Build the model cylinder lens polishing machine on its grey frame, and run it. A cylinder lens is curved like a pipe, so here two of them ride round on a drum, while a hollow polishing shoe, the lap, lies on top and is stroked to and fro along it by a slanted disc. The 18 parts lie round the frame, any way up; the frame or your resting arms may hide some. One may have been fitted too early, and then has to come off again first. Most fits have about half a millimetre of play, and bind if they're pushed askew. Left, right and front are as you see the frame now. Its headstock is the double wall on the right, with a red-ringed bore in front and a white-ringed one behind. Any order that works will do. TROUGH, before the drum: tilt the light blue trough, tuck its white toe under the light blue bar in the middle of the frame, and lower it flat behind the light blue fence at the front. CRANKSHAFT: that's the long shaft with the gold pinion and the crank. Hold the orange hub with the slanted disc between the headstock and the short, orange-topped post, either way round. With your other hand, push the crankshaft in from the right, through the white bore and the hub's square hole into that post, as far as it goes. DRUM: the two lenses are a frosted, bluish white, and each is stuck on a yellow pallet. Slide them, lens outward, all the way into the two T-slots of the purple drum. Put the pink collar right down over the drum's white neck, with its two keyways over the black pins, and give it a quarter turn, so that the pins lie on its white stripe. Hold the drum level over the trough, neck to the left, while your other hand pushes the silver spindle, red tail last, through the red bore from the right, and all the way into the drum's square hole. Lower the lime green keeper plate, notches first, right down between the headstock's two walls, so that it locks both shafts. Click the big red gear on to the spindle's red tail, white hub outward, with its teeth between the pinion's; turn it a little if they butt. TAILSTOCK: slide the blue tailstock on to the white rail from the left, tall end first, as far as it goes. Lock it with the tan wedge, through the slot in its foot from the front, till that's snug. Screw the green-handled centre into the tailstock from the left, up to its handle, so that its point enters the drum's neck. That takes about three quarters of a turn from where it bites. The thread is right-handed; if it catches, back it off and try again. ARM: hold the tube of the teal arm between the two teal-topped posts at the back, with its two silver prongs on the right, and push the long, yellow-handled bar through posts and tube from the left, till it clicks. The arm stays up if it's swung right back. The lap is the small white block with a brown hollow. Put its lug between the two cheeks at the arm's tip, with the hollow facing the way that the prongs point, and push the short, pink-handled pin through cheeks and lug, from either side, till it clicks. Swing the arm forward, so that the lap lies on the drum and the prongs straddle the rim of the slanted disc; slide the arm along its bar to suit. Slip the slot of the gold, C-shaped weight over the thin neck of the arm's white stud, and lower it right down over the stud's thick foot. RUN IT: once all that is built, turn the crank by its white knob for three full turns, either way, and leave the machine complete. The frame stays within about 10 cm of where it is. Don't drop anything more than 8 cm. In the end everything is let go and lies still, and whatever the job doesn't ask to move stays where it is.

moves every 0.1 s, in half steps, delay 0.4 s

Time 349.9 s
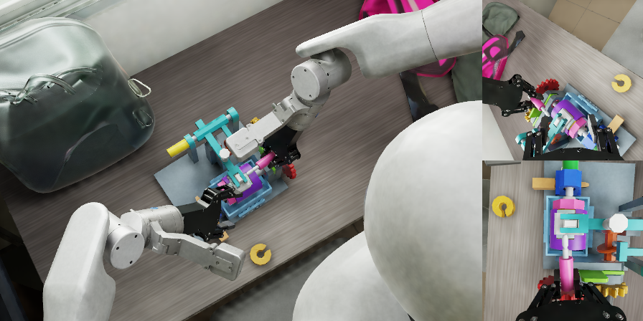C572 R514777343474595481441500581015e602673362 L496761312564570531480554418054e438696217

L519560476471478502500
L516560477470478503500
L517560475470480503500
L513536486483488502500
L512532488486490501500
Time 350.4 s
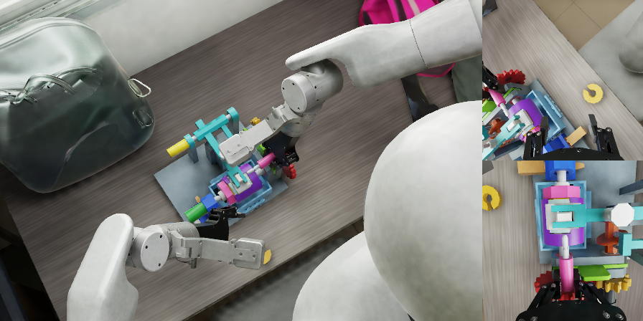C572 R515780344478597486444499583015e599676362 L499777305556580523500528404054e441701218

L509536489483486502500
L512538488481488501500
L508524491487492502500
L507520495492494502500
L506518497493494500500
